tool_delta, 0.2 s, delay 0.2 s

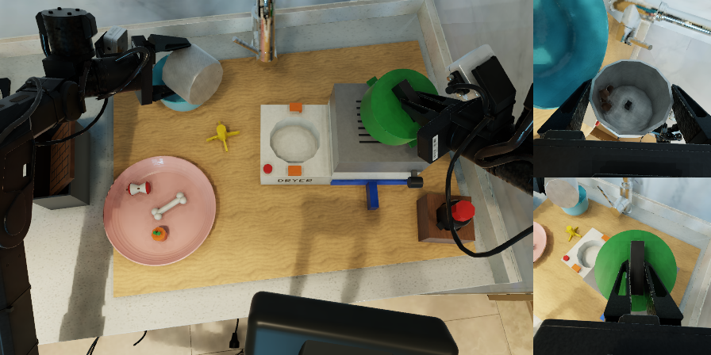R 199 464 249, -47 52 71, 83 -1 56, 14. L -143 575 379, 85 37 38, 24 -91 34, 84. Camera 702, 0 95 30, 100 0 0

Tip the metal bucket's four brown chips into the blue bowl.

R500500500500500500486 L515500496496485470458
